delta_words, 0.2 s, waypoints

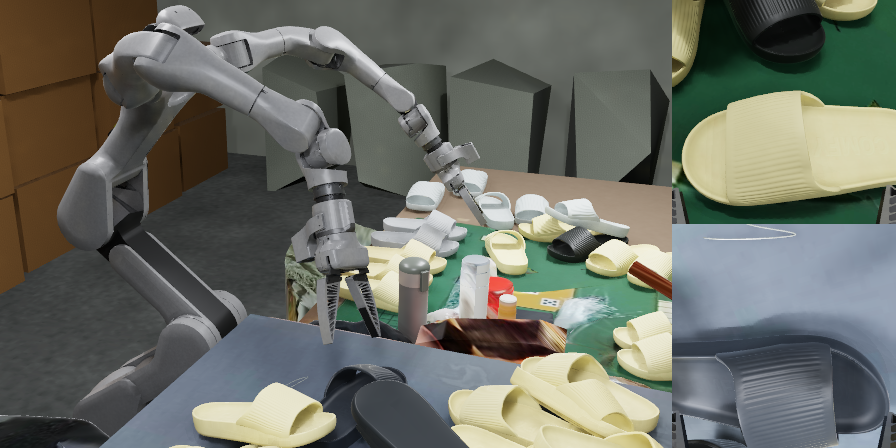R 28 661 1245, 16 86 -49, 66 27 70, 116. L 418 767 2168, 57 81 -15, -10 -12 -99, 117. Camera 879, 0 34 94, 100 0 0

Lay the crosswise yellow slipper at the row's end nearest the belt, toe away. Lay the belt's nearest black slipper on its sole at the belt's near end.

R right 0 open 1 L right 5 down 6 away 3 tipaway 0 open 1
